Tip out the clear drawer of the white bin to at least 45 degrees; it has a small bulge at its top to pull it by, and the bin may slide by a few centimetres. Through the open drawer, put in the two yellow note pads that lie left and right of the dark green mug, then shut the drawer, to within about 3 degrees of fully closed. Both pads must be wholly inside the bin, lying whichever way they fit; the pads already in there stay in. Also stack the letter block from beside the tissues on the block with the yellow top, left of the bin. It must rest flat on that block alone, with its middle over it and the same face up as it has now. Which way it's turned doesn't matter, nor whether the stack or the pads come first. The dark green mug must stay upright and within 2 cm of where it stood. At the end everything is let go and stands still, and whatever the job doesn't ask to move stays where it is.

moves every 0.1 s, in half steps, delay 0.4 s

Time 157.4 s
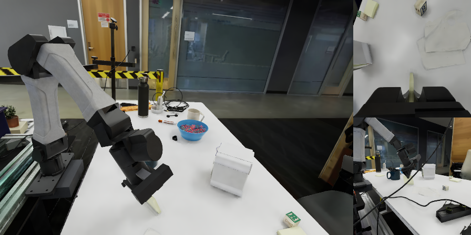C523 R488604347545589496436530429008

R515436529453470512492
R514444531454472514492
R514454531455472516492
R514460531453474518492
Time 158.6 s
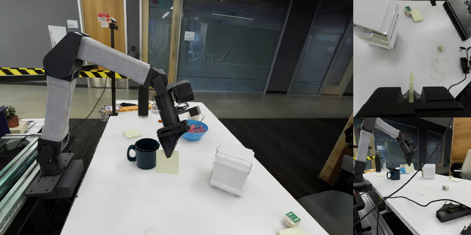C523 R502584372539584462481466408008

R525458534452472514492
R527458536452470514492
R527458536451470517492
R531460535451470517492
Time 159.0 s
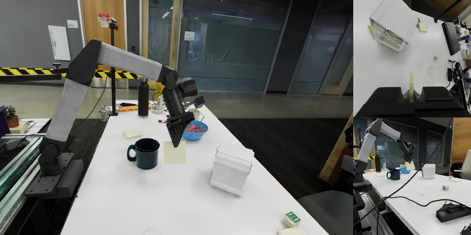C523 R508580381541577451498447415008

R533460534451470517492
R533464532451470517492
R534464530449468517492
R537468525449468517492
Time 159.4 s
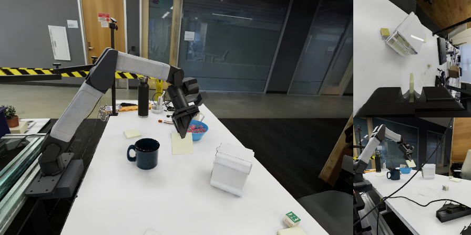C523 R513577390545569443513432427008

R534470517451470517492
R525474507460478514492
R525476499464480511492
R525478499467480510492
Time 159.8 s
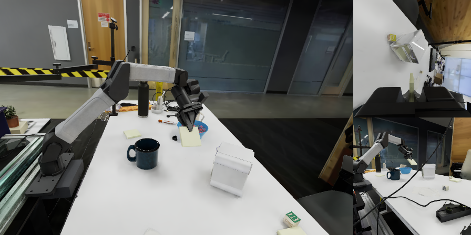C523 R520575398550560438527420446008

R528482502471480507492
R525488505476484505492
R524488503485488500492
R523486501491492497492
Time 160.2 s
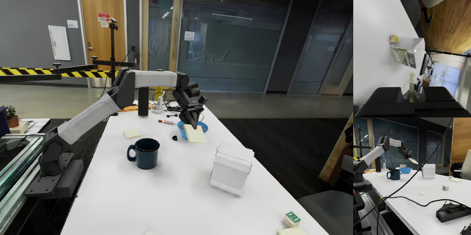C523 R525574400554551433540414467008

R523492499495496497492
R522494498
R520494496
R513494494
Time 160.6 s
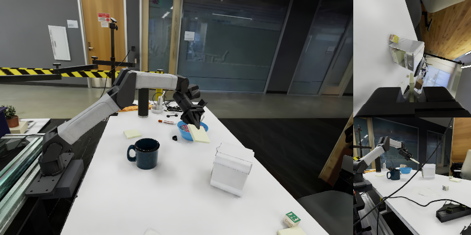C523 R527574401557547433545414477008

R508492493
R507490494
R507488494
R507490494
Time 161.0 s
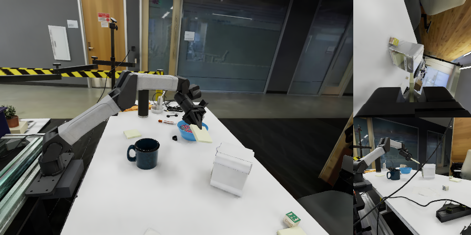C523 R529575402558547434545413478008

R507490494
R507492494
R505494494
R501496498
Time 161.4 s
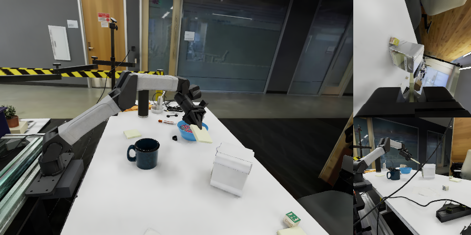C523 R529575402558547434545413479008

R500500500
hold
hold
hold
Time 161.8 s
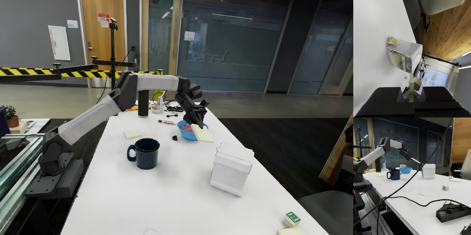C523 R530574401559546433544413479008

hold
R507502494
R514502490
R519504486
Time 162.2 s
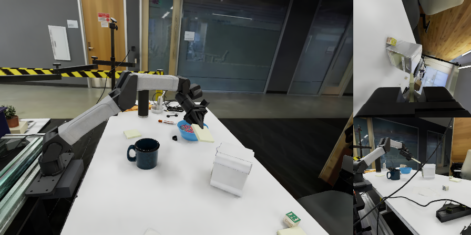C523 R531574401559545433544413479008

R520504484
R519506488
R517510495
R518514499
R518516499
R516514497
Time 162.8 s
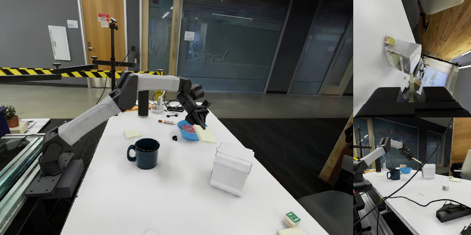C523 R532573398559545433544413480008

R512510498
R508506500
R507506502
R505508503
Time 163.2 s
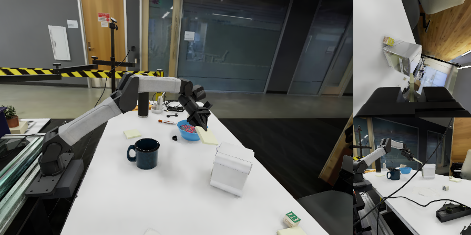C523 R534574398559545432544412480008

R505508503
R505508503
R505508503
R502506501
hold
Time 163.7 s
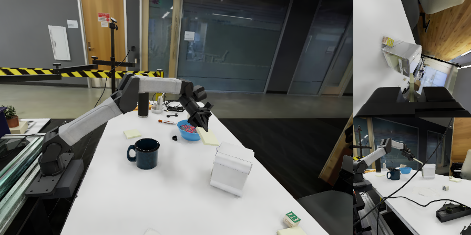C523 R535575397559544432544412480008

hold
hold
hold
hold
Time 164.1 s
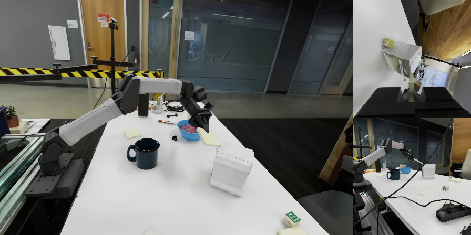C523 R536576397559545433544412480008

hold
R499508498
R499518498
R496524499
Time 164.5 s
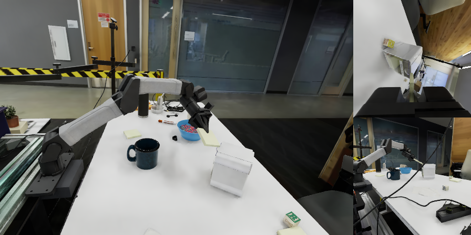C523 R536576398559546433544413479008

R492520502502500499492
R483512511509496503492
R472510519514494511492
R464516525518492518492
R460520527521490523492
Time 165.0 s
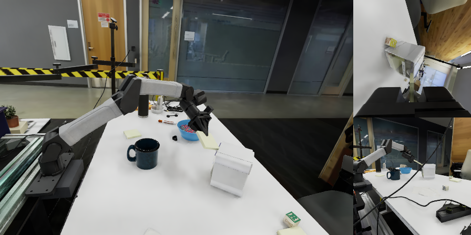C523 R536579397558544431544412482008

R457528532527488527492
R456536534532486530492
R460542535536484529492
R462546534538482528492
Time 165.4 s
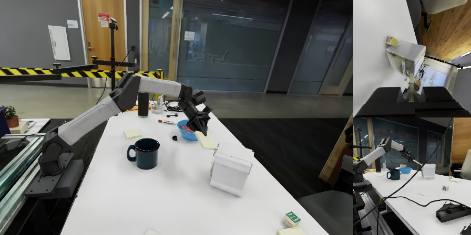C523 R533579397558546433547414481008

R468542533538480522492
R477528534539478513492
R488508529543474504492
R498490528548470494492
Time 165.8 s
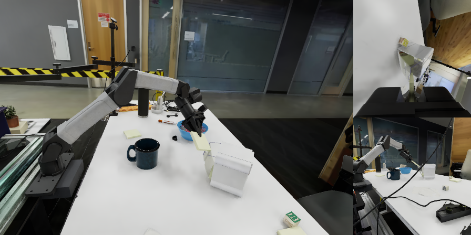C523 R528585400554562443560424475008

R507480523548468486492
R513476517546470478492
R520476517539472478492
R524478518539472476492
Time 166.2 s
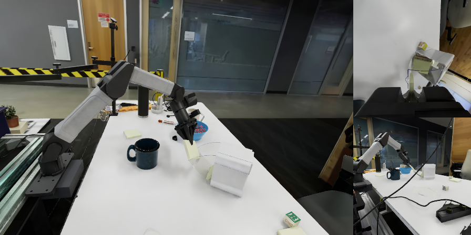C523 R521594402550576460572437471008

R527478515538470474492
R525476513535472477492
R526474517525480480492
R526472524518486484492
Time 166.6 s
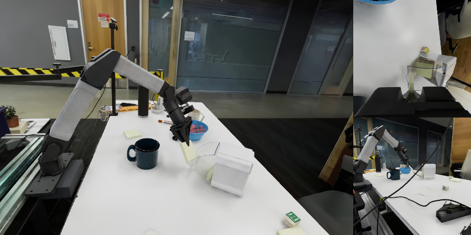C523 R519594401557579480573439468008

R520474523512490486492
R509476516508494491492
R503478511504496493492
R502478508504498493492
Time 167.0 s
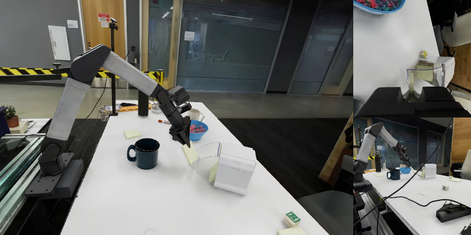C523 R521594400563577495572439467008

R502478506502500493492
R502480501
R502486501
R501494502
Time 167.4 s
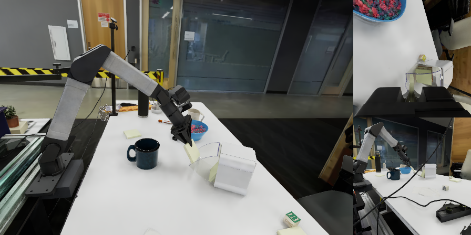C523 R522594401564577498572439467008

hold
hold
hold
R521512485503492503492
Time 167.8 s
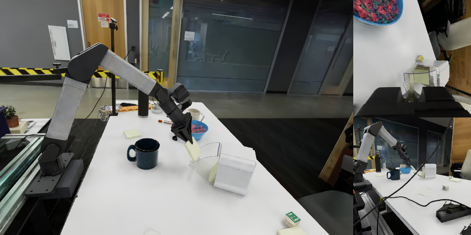C523 R523591402566575499570437467008

R543526470508484506492
R544528474509482508492
R558538464509480510492
R567550472512474511492
R552550486510474512492
R539558499507480510492
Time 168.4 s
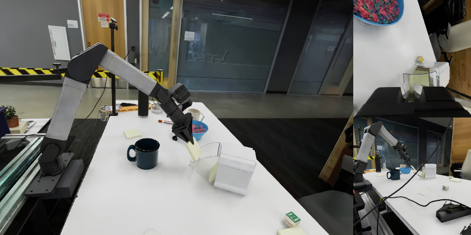C523 R525591400566575502572438468008

R530560503504486507492
R527556507504490505492
R522550504501492504492
R518536503501494504492
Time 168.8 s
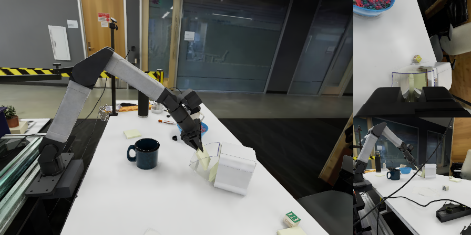C523 R533595392563577510576442471008

R515526502
R525526494504496501514
R533530486504496501514
R536524481503496497528
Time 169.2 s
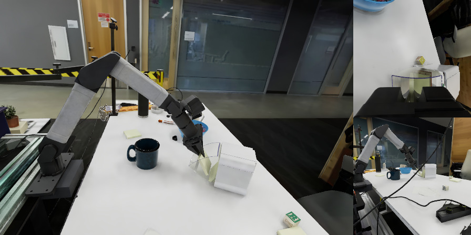C523 R535600393561578513578444474008

R533518478500496492512
R532510480497496484516
R532508482494496479506
R525512480491496478505
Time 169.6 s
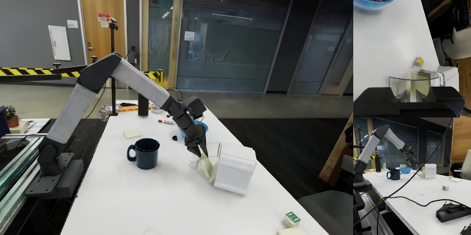C523 R537600393562577514577442474026

R521510479491498476500
R523504479491500476500
R525496478491500469500
R527488479489500464500
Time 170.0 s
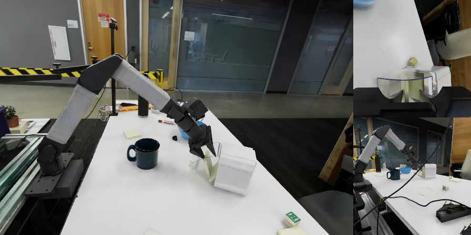C523 R542599391569571515572435476044

R522492483491500471500
R516490485494502481500
R516490489497502489500
R508498491498502494500
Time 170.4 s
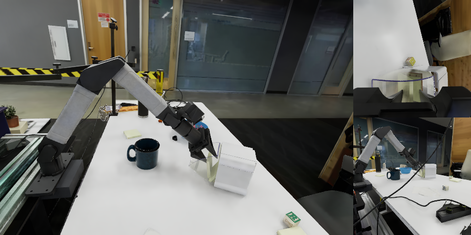C523 R544600390576563514564426479044

R502508491
R500512492
R498514492
R498516492
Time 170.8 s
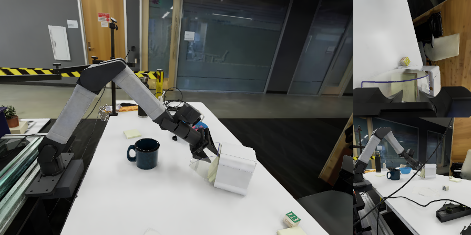C523 R546597389583555512556419481044

R496516493
R496514495
R497514497
R498512499
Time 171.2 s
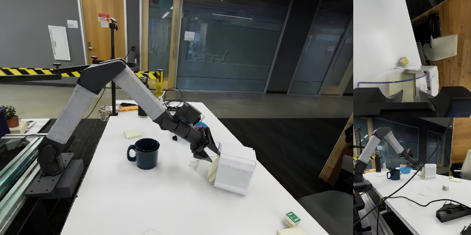C523 R547597388584554512555419481044

R498512501
R498510501
R498510501
R498510501
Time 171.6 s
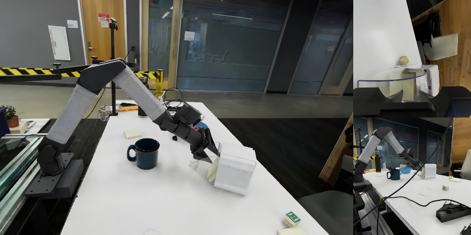C523 R547597388583554511555419481044

R498508501
R498506501
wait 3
R479488508499500504500
R461474518498500509500
